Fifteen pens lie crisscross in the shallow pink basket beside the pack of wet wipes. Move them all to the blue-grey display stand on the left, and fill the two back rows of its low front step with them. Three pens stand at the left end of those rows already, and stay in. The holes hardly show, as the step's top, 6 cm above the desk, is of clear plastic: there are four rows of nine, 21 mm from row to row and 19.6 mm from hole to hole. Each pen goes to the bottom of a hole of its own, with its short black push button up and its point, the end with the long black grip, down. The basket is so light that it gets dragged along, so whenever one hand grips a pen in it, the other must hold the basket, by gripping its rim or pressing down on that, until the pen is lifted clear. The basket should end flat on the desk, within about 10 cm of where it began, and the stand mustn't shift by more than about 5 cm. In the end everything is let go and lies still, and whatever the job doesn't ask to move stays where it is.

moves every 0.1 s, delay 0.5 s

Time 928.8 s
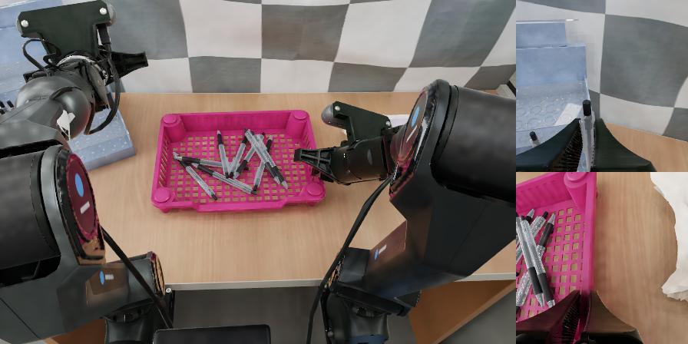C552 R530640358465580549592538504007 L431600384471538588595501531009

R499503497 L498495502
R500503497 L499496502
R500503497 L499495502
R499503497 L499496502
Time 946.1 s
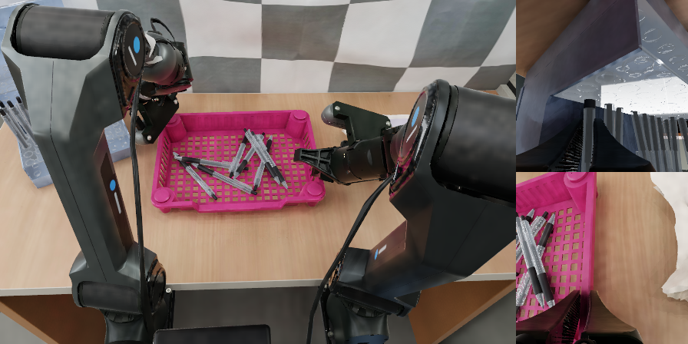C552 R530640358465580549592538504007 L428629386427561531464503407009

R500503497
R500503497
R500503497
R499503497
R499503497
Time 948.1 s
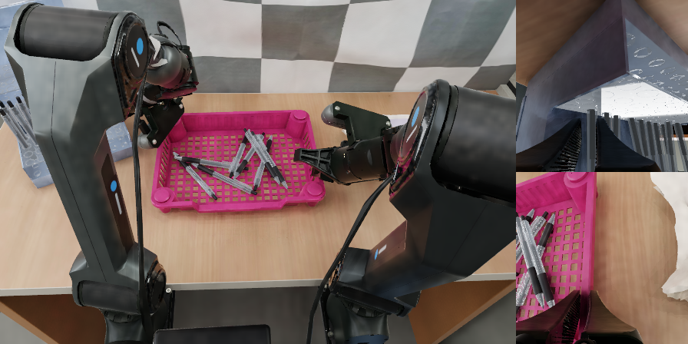C552 R530640358465580549592538504007 L434630384429563531461501408021

R499503497 L565500463488526476500
R499503497 L551498472492521481500
R500503497 L529497484496512489500
R499503497 L515497493499506494500
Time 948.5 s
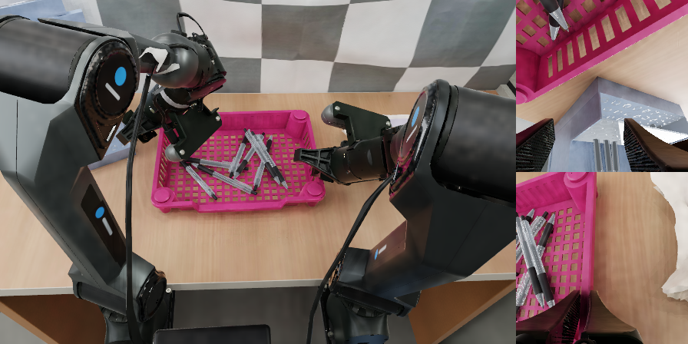C552 R530640358465580549592538504007 L457630368452584526442492419058

R499503497 L507497498501503497500
R500503497 L504498499
R500503497 L503497500
R499503497 L503497500
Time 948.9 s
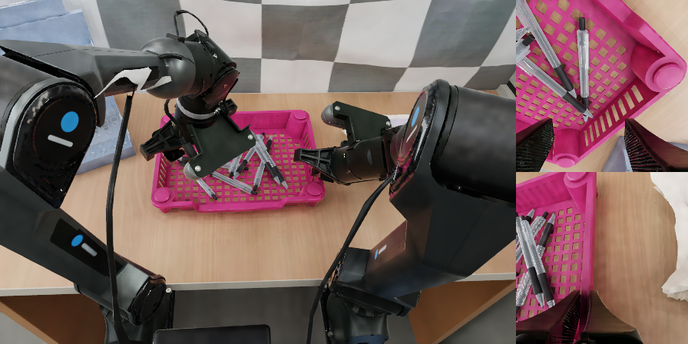C552 R530640358465580549592538504007 L474630357478595522423498436059

R499503497 L503498500
R499503497 L503499500
R500503497
R499503497
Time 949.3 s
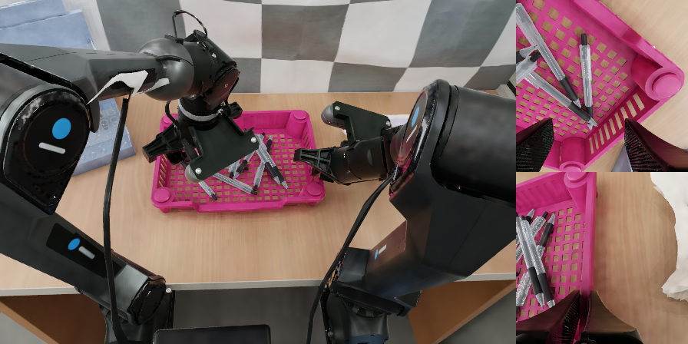C552 R530640358465580549592538504007 L475630357479595522422498437059

R499503497
R499503497
R500503497 L498510503500499500460
R500503497 L496520506500498500460
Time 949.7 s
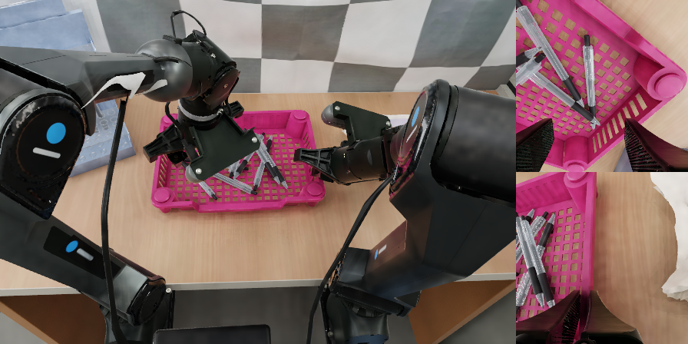C552 R530640358465580549592538504007 L475629357481595524421499438059

R499503497 L495532507500498500474
R499503497 L495539507500498500493
R499503497 L495537506
R499503497 L496533504
R499503497 L497526503
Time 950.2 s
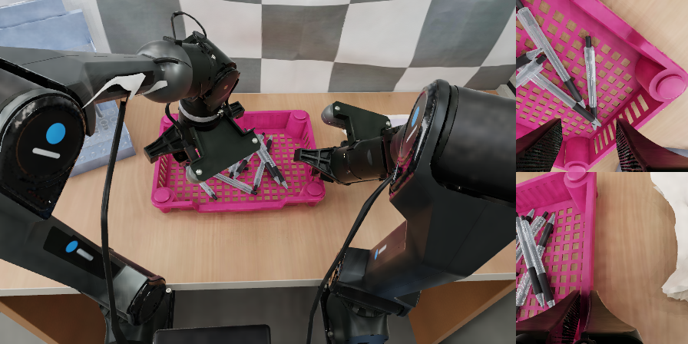C552 R530640358465580549592538504007 L476631357482595524421501439025

R500503497 L497521502
R500503497 L497513502
R499503497 L496507501
R499503497 L496504501
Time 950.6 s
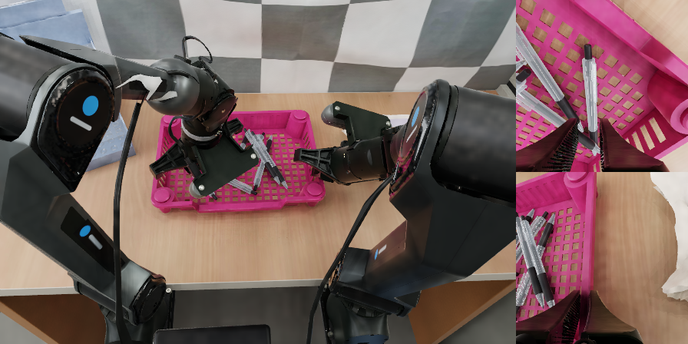C552 R530640358465580549592538504007 L475643358483596524422501438018

R500503497 L496504500
R499503497 L496504500
R499503497 L496504500
R500503497 L497503500
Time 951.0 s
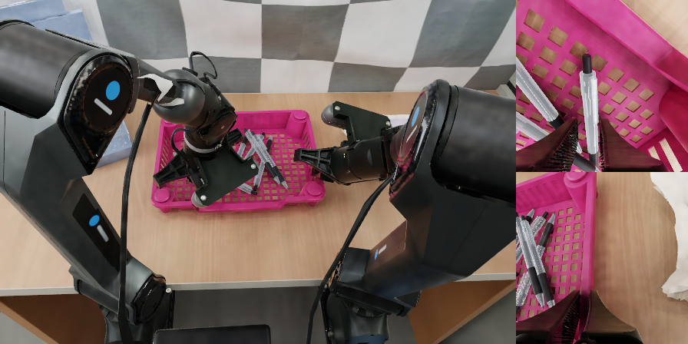C552 R530640358465580549592538504007 L476647358483595524422502437018

R500503497 L497502500
R499503497 L498502500
R499503497 L498502500
R499503497 L498502499499500501489
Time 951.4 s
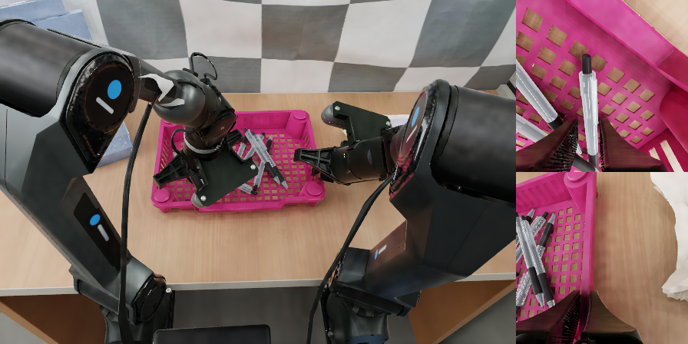C552 R530640358465580549592538504007 L475648358482595524422502437018

R500503497 L499502499499500501489
R499503497
R499503497
R499503497
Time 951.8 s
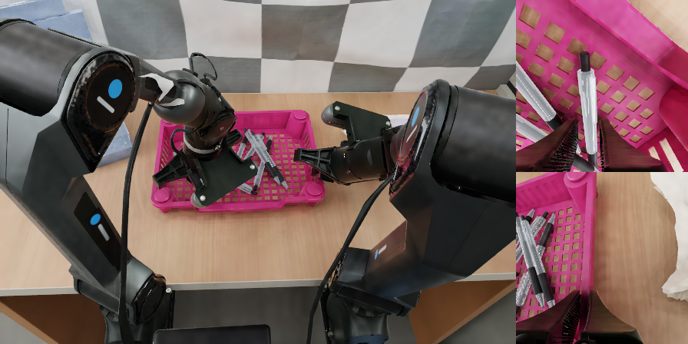C552 R530640358465580549592538504007 L475648359482595525422502437018

R500503497
R499503497 L501491500
R499503497 L501480500
R500503497 L502467501
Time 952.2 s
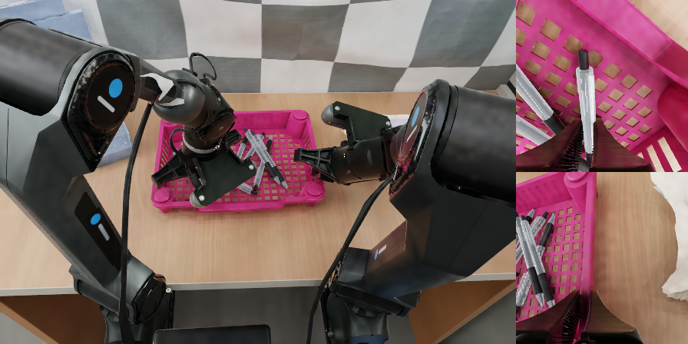C552 R530640358465580549592538504007 L474648359481595524422501437009

R499503497 L503457501500499498500
R499503497 L517461504503493488500
R499503497 L532469507506487478500
R500503497 L545479514510479467500
R500503497 L553483522512472460500
R499503497 L552480532515467457500
R499503497 L546476535515465457500
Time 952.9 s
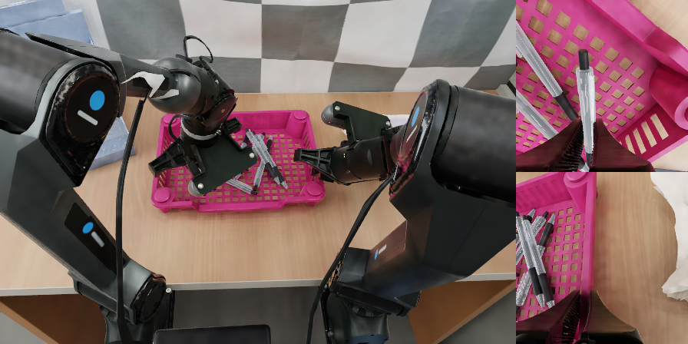C552 R530640358465580549592538504007 L475638359483596524423502436009

R500503497 L533471538514464458500
R499503497 L524467540514462459500
R499503497 L511463542514461461500
R499503497 L501461543514459462500
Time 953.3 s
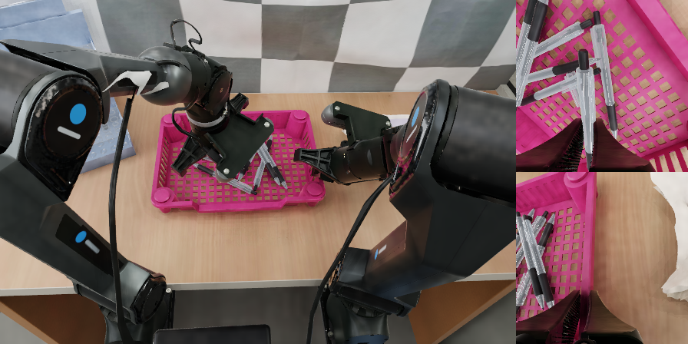C552 R530640358465580549592538504007 L490634365510594533450533420009

R499503497 L487461542515458464500
R500503497 L477460541515457465500
R500503497 L464462536515456466500
R499503497 L455463532515455467500
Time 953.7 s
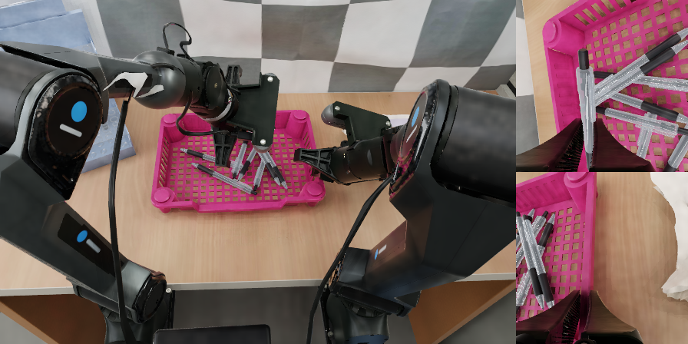C552 R530640358465580549592538504007 L499628377530579554504556417009

R499503497 L444467524516454469500
R499503497 L436469518516453471500
R499503497 L428474508516452473500
R500503497 L424477500516452475500
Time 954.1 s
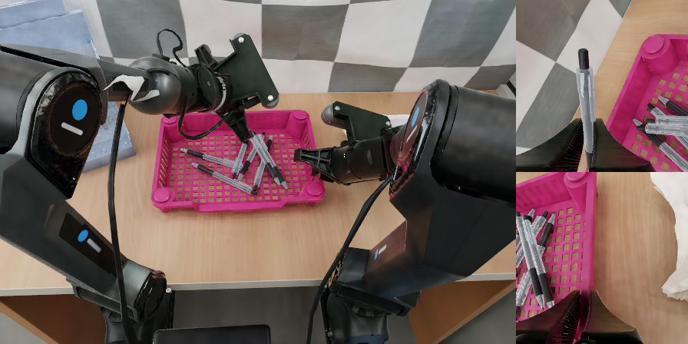C552 R530640358465580549592538504007 L493618390524559577559555441009

R500503497 L420483487516451478500
R499503497 L418486477516450480500
R499503497 L423494473515454484500
R499503497 L429499473514460488500
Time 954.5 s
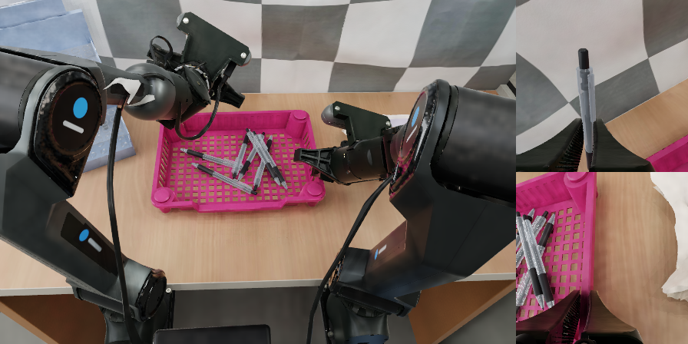C552 R530640358465580549592538504007 L474610397495542591592536488009

R499503497 L448506486509475493500
R499503497 L464509498506487496500
R500503497 L483506503503495498500
R499503497 L494500504
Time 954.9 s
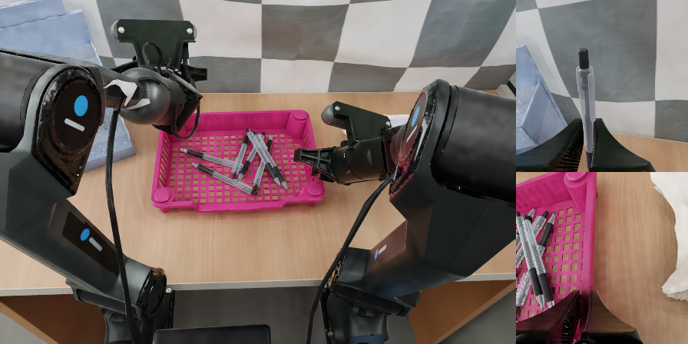C552 R530640358465580549592538504007 L447607392455533583589513544009

R499503497 L500496503
R499503497 L501494502
R499503497 L502494502
R500503497 L502494502
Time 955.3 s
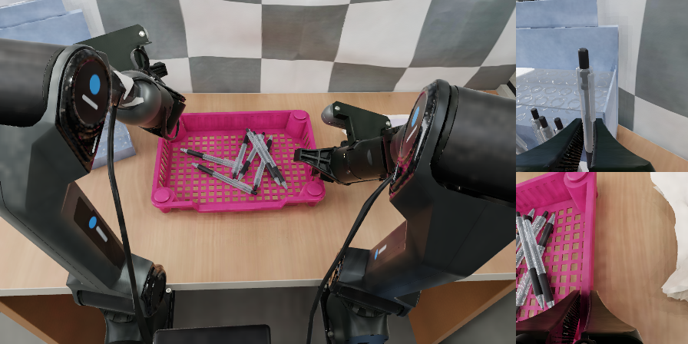C552 R530640358465580549592538504007 L432611388438531572577505564009

R499503497 L501494502
R499503497 L500495502
R500503497 L500495501
R500503497 L500495501
R499503497 L500496501
R499503497 L500497501
R500503497 L500498500
R499503497
R499503497
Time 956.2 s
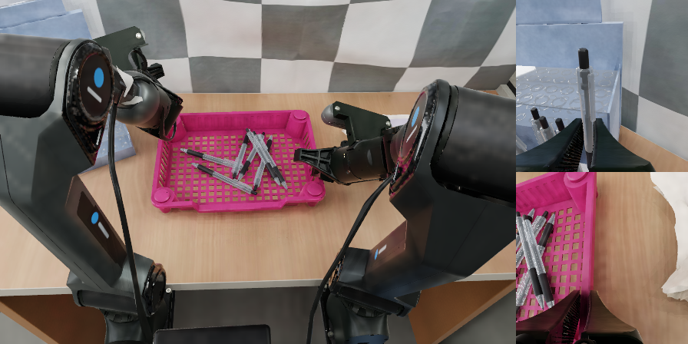C552 R530640358465580549592538504007 L432611389438531572577505564009

R500503497
R500503497
R499503497 L502502501
R499503497 L504503502500499501500
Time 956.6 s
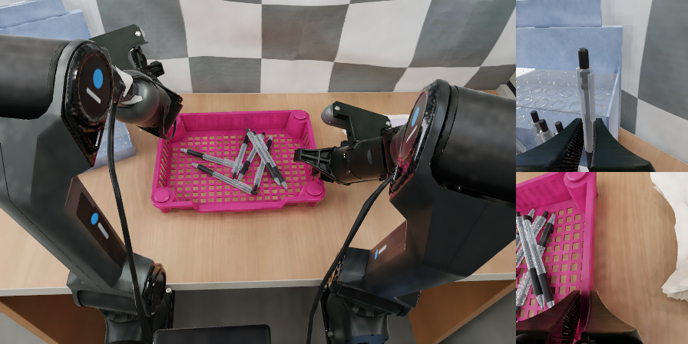C552 R530640358465580549592538504007 L432610389438531573577504564009

R500503497 L505503502
R499503497 L504507501
R499503497 L501512500
R500503497 L500515499
R499503497 L500515499
R499503497 L500515498
R500503497 L500516497
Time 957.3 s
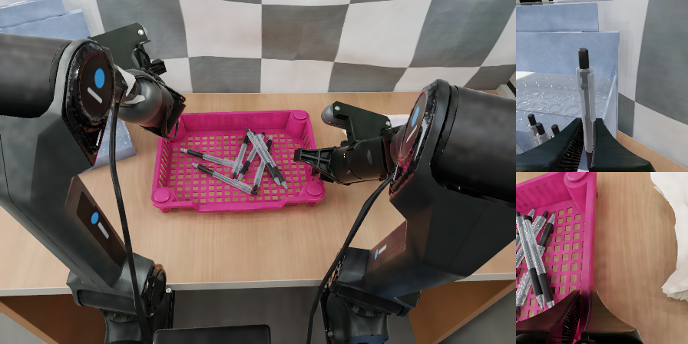C552 R530640358465580549592538504007 L433610390438529573577504564009

R499503497 L499517497
R499503497 L499517497
R499503497 L498517496498500500500
R499503497 L498517496
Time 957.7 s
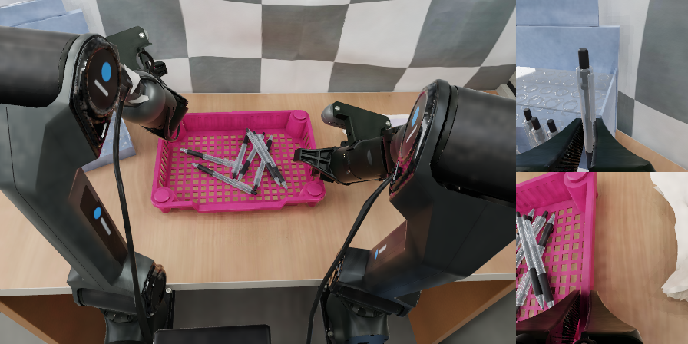C552 R530640358465580549592538504007 L433612390438529573576502565009

R500503497 L498517496
R499503497 L498518496
R499503497 L498516496498500500500
R500503497 L498516496
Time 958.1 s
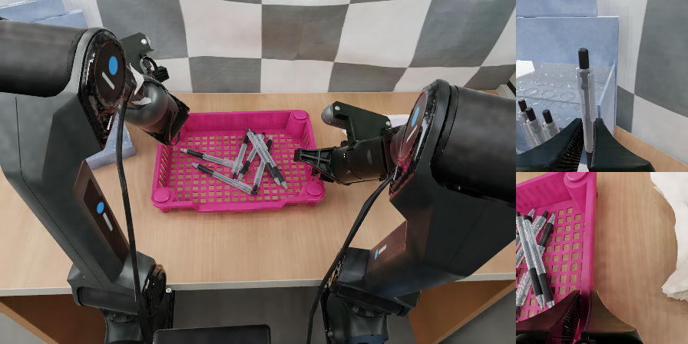C552 R530640358465580549592538504007 L433615390438528573577502564009

R500503497 L498516497498500499500
R499503497 L499517497498500498500
R499503497 L499518497
R500503497 L499518497499500498500
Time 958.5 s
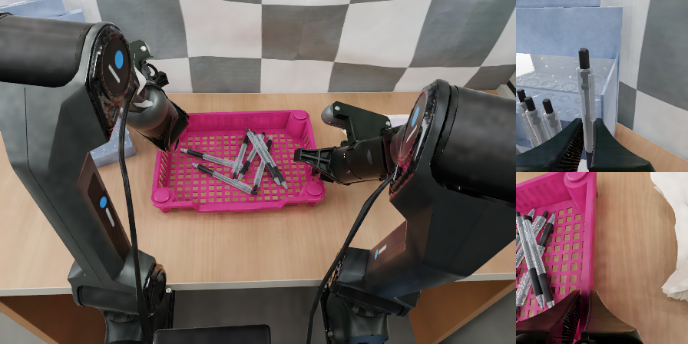C552 R530640358465580549592538504007 L433617390438528573576501565009

R499503497 L499518497
R499503497 L499517497499501498500
R499503497 L499517497
R499503497 L499515496
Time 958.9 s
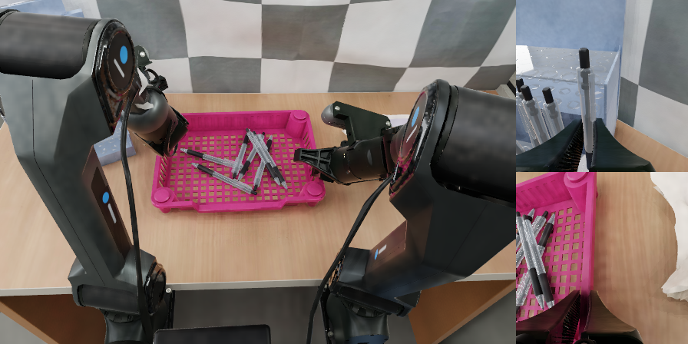C552 R530640358465580549592538504007 L432620390438529573576499565009

R500503497 L499512497
R499503497 L500509496
R499503497 L500508496
R500503497 L500508496
